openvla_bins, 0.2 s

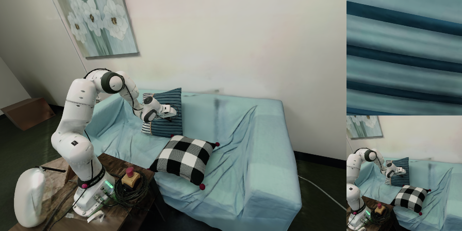R -19 44 1247, 44 41 80, 90 -17 -41, 0. Camera 884, -15 -83 -53

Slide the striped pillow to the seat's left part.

110 125 138 129 125 128 0
